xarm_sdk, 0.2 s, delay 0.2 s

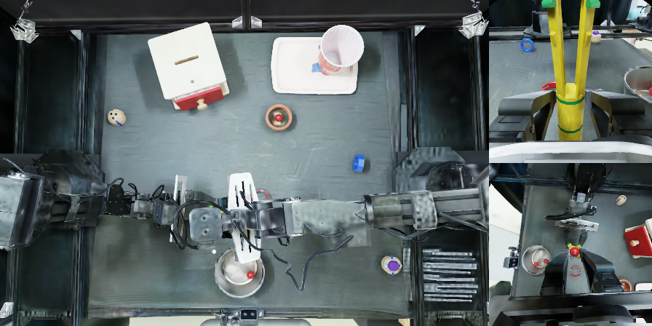R -52 59 203, -6 61 -79, 100 10 0, 18. L -51 67 75, -9 -98 -16, -100 9 0, 29. Camera 3 -6 849, 8 1 -100, 0 -100 -1
right.set_servo_cartesian([-51.9, 59.0, 203.1, -179.9, -37.7, 95.6])
right.set_gripper_position(238)
left.set_servo_cartesian([-50.8, 67.0, 75.4, 179.5, -80.7, -94.8])
left.set_gripper_position(392)

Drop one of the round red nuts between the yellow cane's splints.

right.set_servo_cartesian([-52.1, 59.0, 203.1, -180.0, -37.7, 95.6])
right.set_gripper_position(464)
left.set_gripper_position(0)
